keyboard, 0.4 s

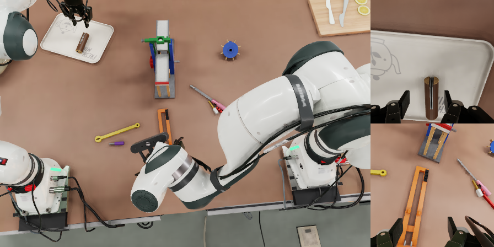R -72 954 251, 9 79 61, 92 -31 26, 71. L -486 1009 837, -6 97 -25, 97 0 -23, 56. Camera 1088, -1 94 33, 100 1 0

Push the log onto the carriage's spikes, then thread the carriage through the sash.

R> d3 f26 s34 i3 e3 j7 x1 L> s1 x1
